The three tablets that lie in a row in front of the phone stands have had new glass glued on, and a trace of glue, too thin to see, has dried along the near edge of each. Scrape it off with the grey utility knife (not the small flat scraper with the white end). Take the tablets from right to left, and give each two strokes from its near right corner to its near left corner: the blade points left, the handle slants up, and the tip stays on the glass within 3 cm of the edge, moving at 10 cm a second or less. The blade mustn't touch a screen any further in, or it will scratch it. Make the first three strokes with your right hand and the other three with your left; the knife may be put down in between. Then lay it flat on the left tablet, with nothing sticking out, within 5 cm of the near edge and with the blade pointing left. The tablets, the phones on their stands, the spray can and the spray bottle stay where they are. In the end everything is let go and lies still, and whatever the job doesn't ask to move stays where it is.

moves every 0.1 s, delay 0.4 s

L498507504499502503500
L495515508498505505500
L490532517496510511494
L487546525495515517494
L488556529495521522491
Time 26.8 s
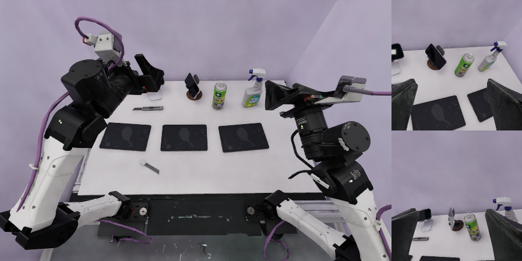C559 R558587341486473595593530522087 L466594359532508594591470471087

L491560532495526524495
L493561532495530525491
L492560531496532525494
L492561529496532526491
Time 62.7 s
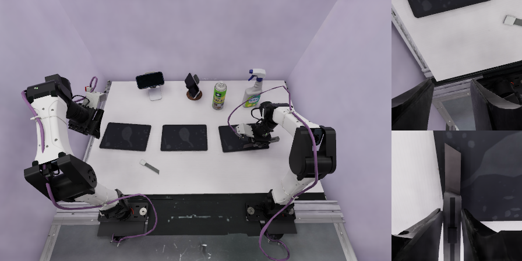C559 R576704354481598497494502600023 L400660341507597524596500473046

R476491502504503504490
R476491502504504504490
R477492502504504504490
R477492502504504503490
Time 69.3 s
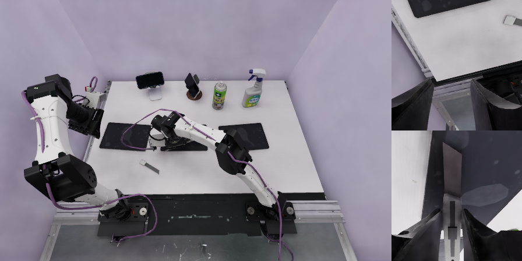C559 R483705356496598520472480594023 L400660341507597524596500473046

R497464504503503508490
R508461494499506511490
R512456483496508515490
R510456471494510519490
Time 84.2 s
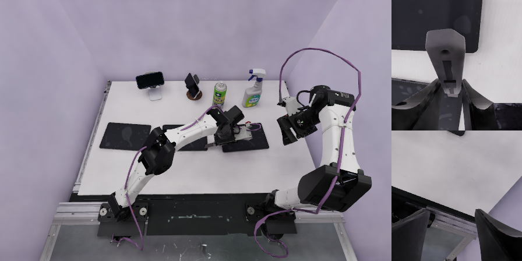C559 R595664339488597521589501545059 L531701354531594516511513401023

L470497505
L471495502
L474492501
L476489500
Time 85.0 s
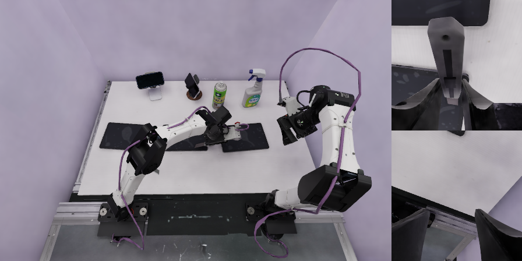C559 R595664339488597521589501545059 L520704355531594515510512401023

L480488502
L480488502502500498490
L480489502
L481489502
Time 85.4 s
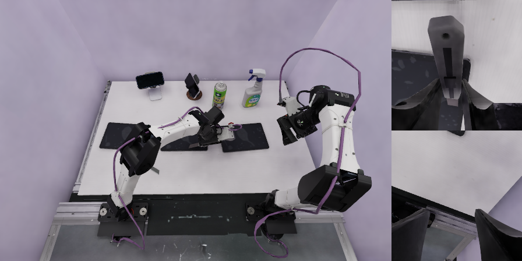C559 R595664339488597521589501545059 L513705355530594515510512401023

L482489502502500498490
L481489501502501498490
L481489501502501498490
L481489501502501498490
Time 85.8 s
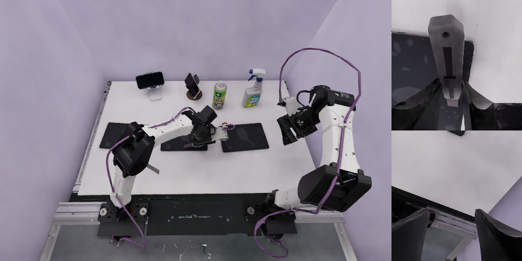C559 R595664339488597521589501545059 L506705355530594515511512401023

L481489502502501498490
L482489502502501498490
L482490501502501498490
L482490501502501498490
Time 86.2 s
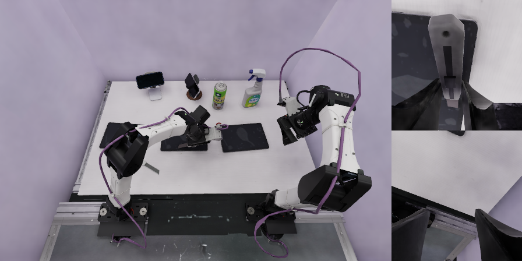C559 R595664339488597521589501545059 L499706354530594515511512401023

L482490501502501497490
L482491501502501498490
L482491501
L482492501
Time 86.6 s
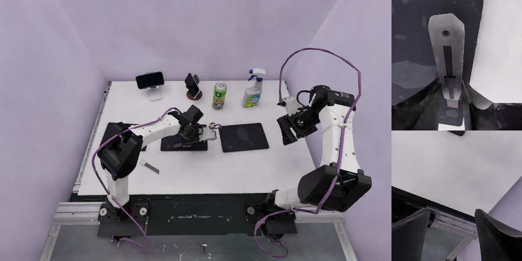C559 R595664339488597521589501545059 L493706355530594515511512401023

L482489501
L481487501
L488474500
L495462499
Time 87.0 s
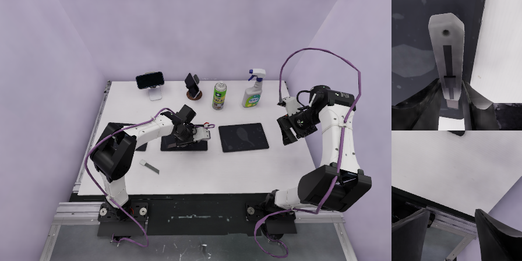C559 R595664339488597521589501545059 L487706355530594515511513401023

L486462492498502498490
L475465489496502498490
L462472489496503496490
L456480490496503496490
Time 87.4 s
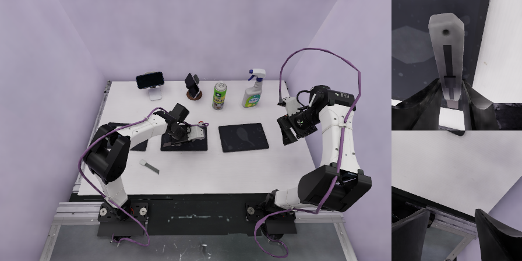C559 R595664339488597521589501545059 L481704355531594516512513402023

L458489488495504496490
L466497486495505496490
L475501488496506496490
L481501489497506496490
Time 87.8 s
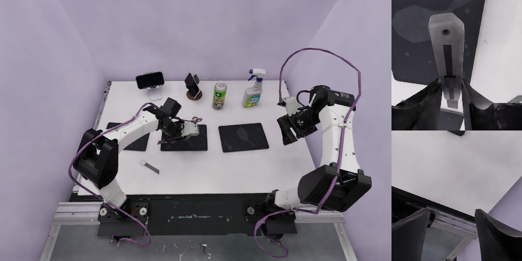C559 R595664339488597521589501545059 L474696355533593516512513402023

L486499491497505496490
L489497492498504496490
L493496492498504497490
L496499491498503498490
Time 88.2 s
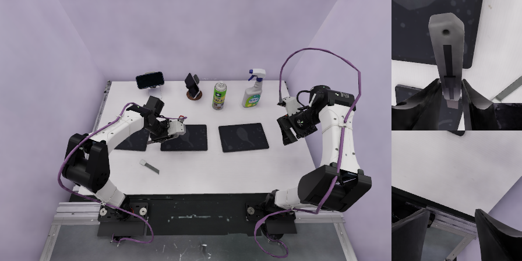C559 R595664339488597521589501545059 L462696355536592514511510401023

L498500491498503498490
L498503491498502498490
L497503493498501498490
L498501496
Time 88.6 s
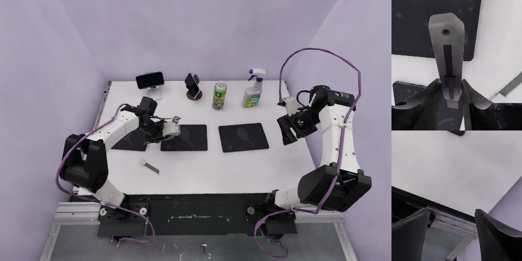C559 R595664339488597521589501545059 L458697355538592513509510401023

L500498498
L502497498
L502496497
L502496496
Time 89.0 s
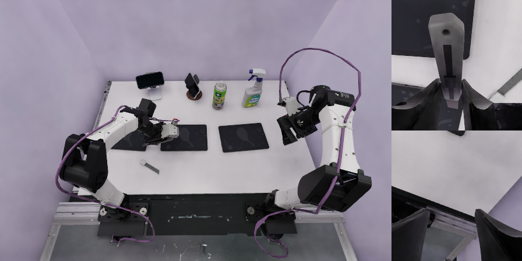C559 R595664339488597521589501545059 L456699353538592510508508401023

L502497496
L502497496
L501497496
L500497497
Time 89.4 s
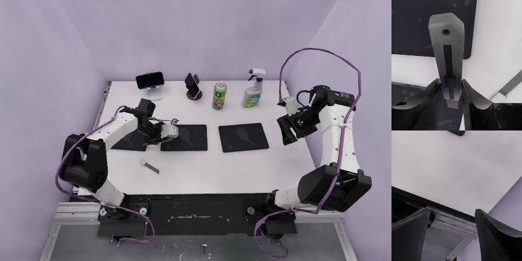C559 R595664339488597521589501545059 L456699353539592511508509401023

L500498497
L499499498
hold
hold
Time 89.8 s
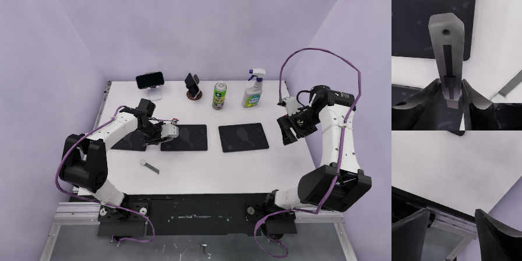C559 R595664339488597521589501545059 L457699353540591510507508401023

hold
hold
hold
L500504502
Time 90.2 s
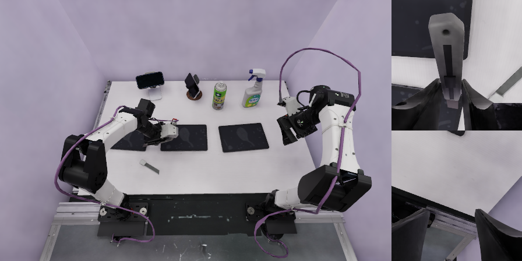C559 R595664339488597521589501545059 L457698352540591510507507401023

L499508502500500499490
L499512503
L499516503
L500515503
L501513503
L501511503
L501511502
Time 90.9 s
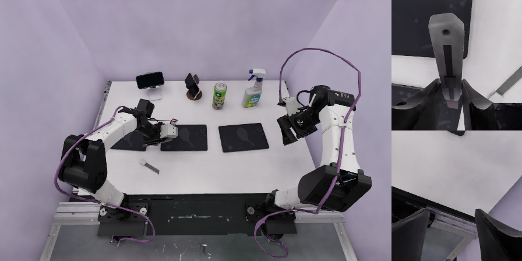C559 R595664339488597521589501545059 L456699352541591510508507401023

L501510501
L500510500499500499490
L499509501
L499506501
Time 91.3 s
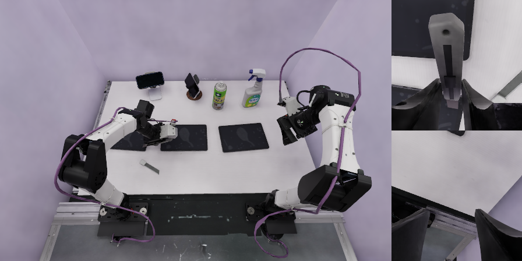C559 R595664339488597521589501545059 L456700353541591511508508401023

L500503501
L500500500
hold
hold
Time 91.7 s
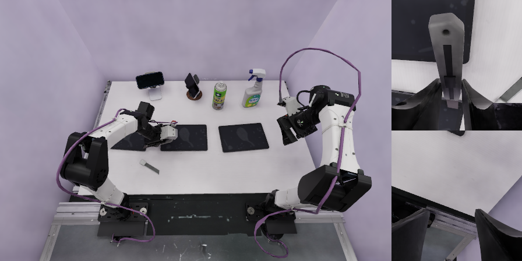C559 R595664339488597521589501545059 L456703353542590510508507401023

hold
L497504499
L494508499
L487505496
L480500493
L473499493499499503490
L469499493499499504490
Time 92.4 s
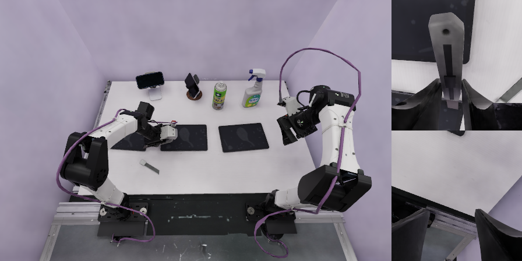C559 R595664339488597521589501545059 L456704353542590510508507401023

L472496494500500504490
L474496495500501504490
L476496494500502503490
L476497493500502503490
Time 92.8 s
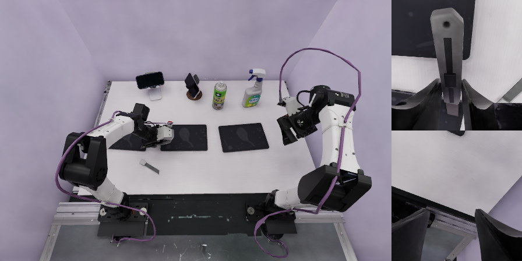C559 R595664339488597521589501545059 L452705353545589510509507401023

L477495499499502502490
L478493505
L478493505
L479493507
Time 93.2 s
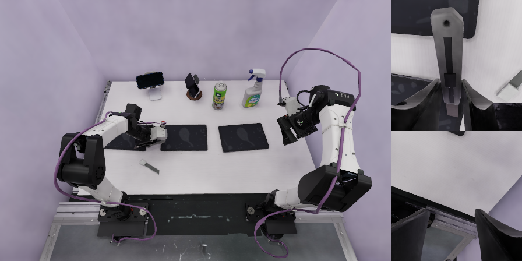C559 R595664339488597521589501545059 L445706353544589511509508401023

L480493504
L481493502
L481493502
L481493502
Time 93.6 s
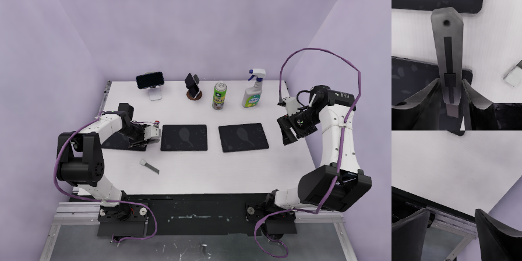C559 R595664339488597521589501545059 L437706355543590511509508401023

L481493502
L481493502
L481493501
L481494501
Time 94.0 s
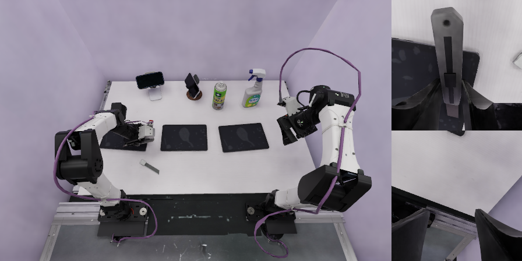C559 R595664339488597521589501545059 L431706356542590512509508401023

L481494500
L482494500
L481494500
L481494500
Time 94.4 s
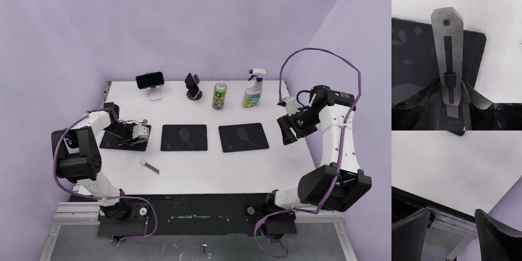C559 R595664339488597521589501545059 L424707356542590512509509401023

L480494500
L480494500
L480494499
L480494499
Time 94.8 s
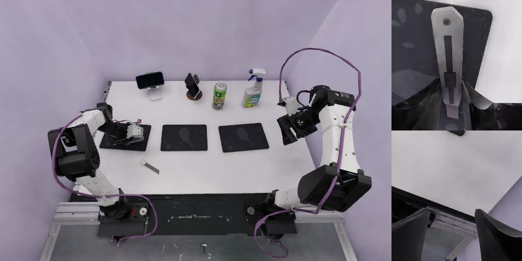C559 R595664339488597521589501545059 L418707357542590512509509401023

L480494498
L480494498
L487478498497501500490
L493462498497501500490
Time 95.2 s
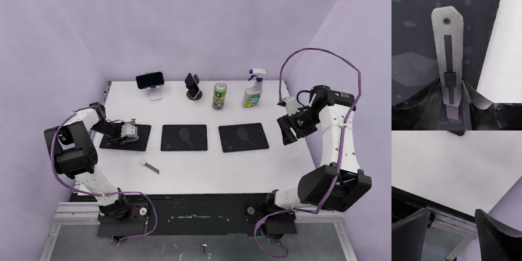C559 R595664339488597521589501545059 L411707358543590513509510401023

L514463494497502499490
L531472489496503497490
L546481482495504494490
L543485483495503494490
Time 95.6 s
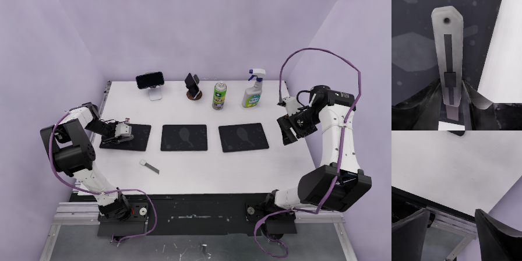C559 R595664339488597521589501545059 L405706359543589513509510401023

L545485483495502493490
L545484484495501492490
L551483484496502491490
L556483485496502491490
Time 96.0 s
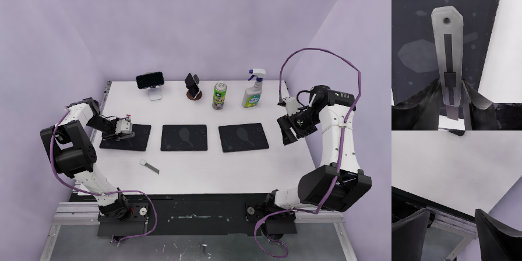C559 R595664339488597521589501545059 L410701359544589511505510401023

L556484485496502490490
L555485487497501490490
L554488488497501490490
L554489489498501490490
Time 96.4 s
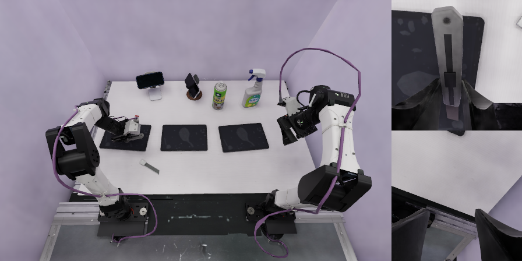C559 R595664339488597521589501545059 L422700357550586507501507400023

L554490490498501490490
L552491491498501490490
L547492492498501491490
L541492493499500492490
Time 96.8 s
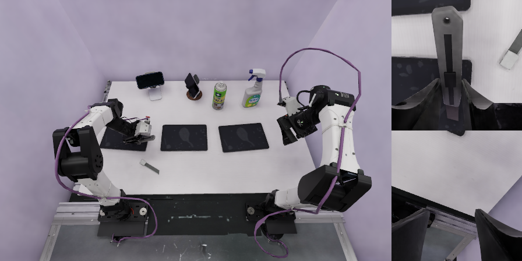C559 R595664339488597521589501545059 L438699354557582502497504400023

L529491495499499494490
L514494497499498495490
L503496500500498497490
L500497499500498497490
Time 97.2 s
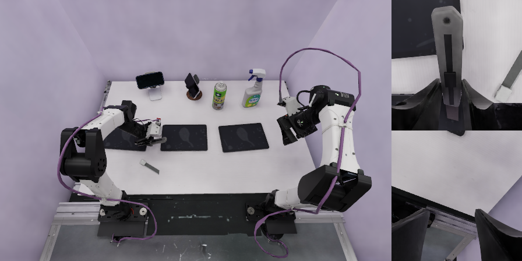C559 R595664339488597521589501545059 L451700352563578498494503400023

L501499496
L500500496
L501500496
L500500500500500500490
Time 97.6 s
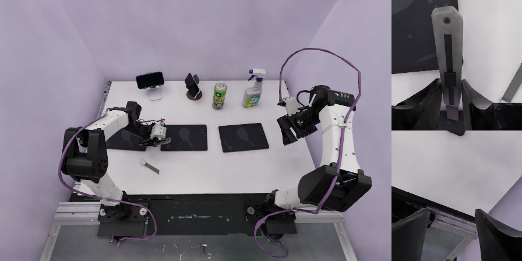C559 R595664339488597521589501545059 L456701352565576498494503400023

hold
hold
hold
L497500496
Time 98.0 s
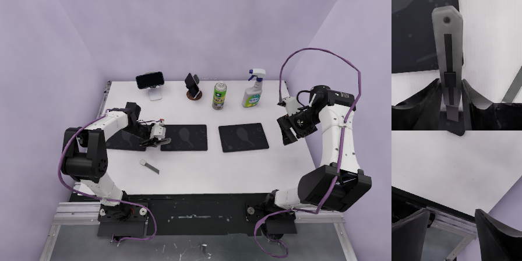C559 R595664339488597521589501545059 L456702352566575499494503400023

L494501492500500500490
L487501490500499499490
L481500489499497499490
L474500492499496501490
L471501494498495503490
L474499498499496503490
L476498500499497502490
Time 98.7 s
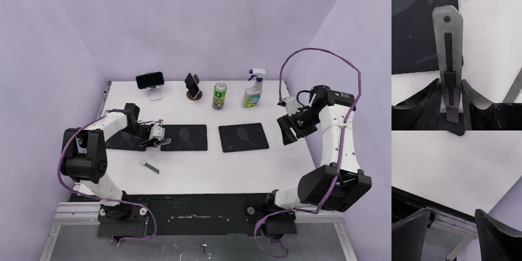C559 R595664339488597521589501545059 L455702351569573500495505400023

L477497500498497501490
L477497500498497501490
L478497501497497501490
L478497502498497501490
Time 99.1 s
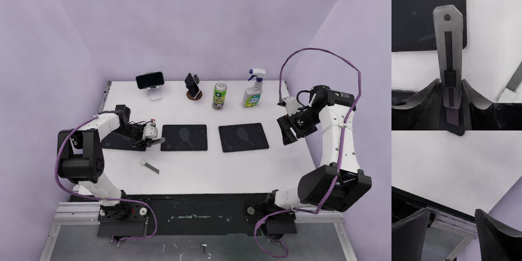C559 R595664339488597521589501545059 L447702353569573506501507400023

L477496503498497501490
L477496503498496501490
L476496503498496501490
L477496502498497500490
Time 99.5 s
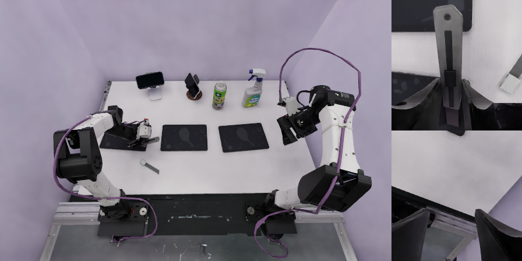C559 R595664339488597521589501545059 L440703353569572509505508400023

L478496502498497500490
L478496502498497500490
L479496502498497500490
L478495502497497500490
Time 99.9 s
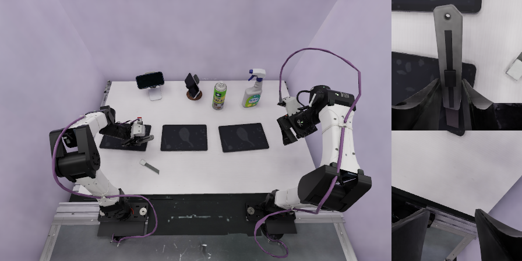C559 R595664339488597521589501545059 L433703355568572513510509401023

L478495502497496500490
L478495502497496500490
L479495500497496500490
L479495501497497499490
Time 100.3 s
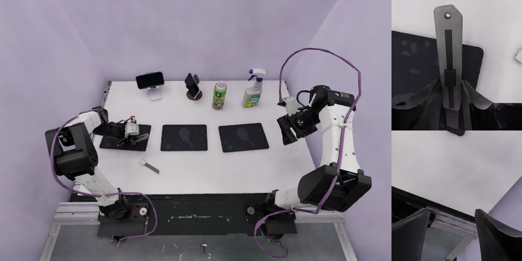C559 R595664339488597521589501545059 L426703357568571517514509401023

L479495501498497499490
L479495501498497499490
L480495500497497499490
L480495501497496499490
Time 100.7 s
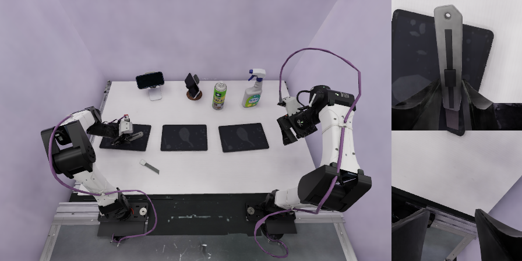C559 R595664339488597521589501545059 L419703359567571521519510402023

L480495501497496499490
L480495501497496498490
L479492501498496499490
L479490502499496499490
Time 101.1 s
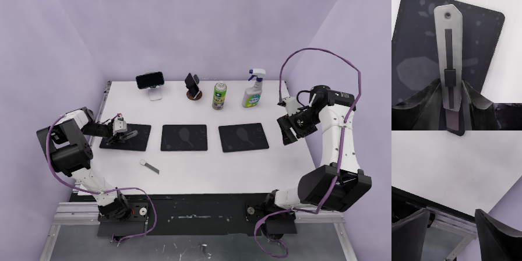C559 R595664339488597521589501545059 L412703360566571524524511403023

L488477499499499501490
L498466497498502503490
L507469491495506506490
L512475485493508509490
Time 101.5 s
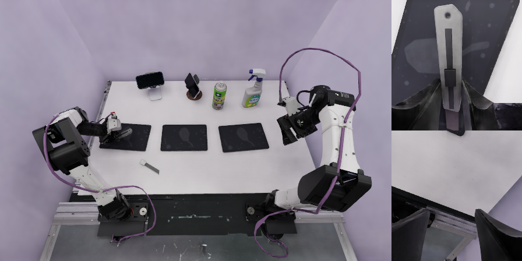C559 R595664339488597521589501545059 L405703362565570528528512405023

L517484481492512514490
L520490481492514518490
L518499480492515520490
L516508478491516520490
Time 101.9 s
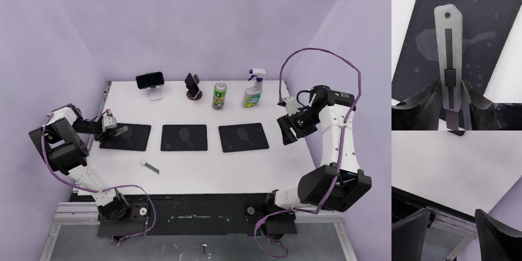C559 R595664339488597521589501545059 L402700363563572528528512405023

L508515482491514519490
L502516486492513518490
L499514490493511516490
L498509491495507512490
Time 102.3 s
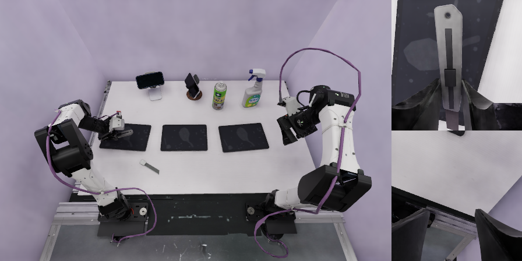C559 R595664339488597521589501545059 L408699359556582516514510401023

L498509492495507510490
L499511491495506509490
L500511492495507510490
L501510492494506508490
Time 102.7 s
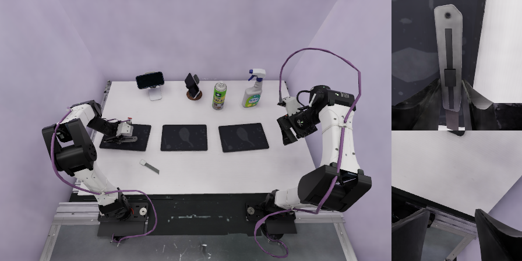C559 R595664339488597521589501545059 L410704357545589505501506400023

L501510493495504506490
L500510493496502504490
L500511493496501503490
L501509493496501502490
